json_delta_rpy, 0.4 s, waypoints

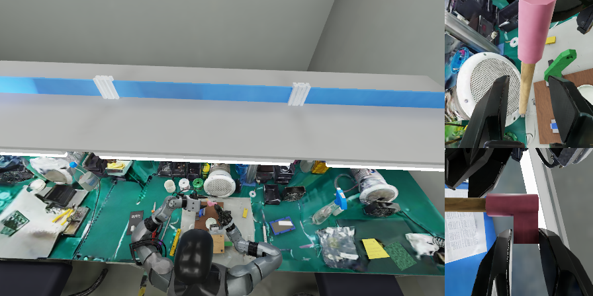R 284 -31 277, 58 59 56, -54 -24 81, 20. L 309 26 248, 29 -81 -51, -84 3 -54, 33. Camera -48 -66 1090, 64 3 -76, 7 -100 2

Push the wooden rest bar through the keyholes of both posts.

{"right": {"position": {"x": -0.7, "y": -1.8, "z": 9.1}, "rotation": {"roll": 1.0, "pitch": -1.5, "yaw": -0.2}, "grip": 0.00}, "left": {"position": {"x": 3.2, "y": -5.4, "z": -3.0}, "rotation": {"roll": 0.0, "pitch": -0.4, "yaw": 0.2}, "grip": 0.42}}
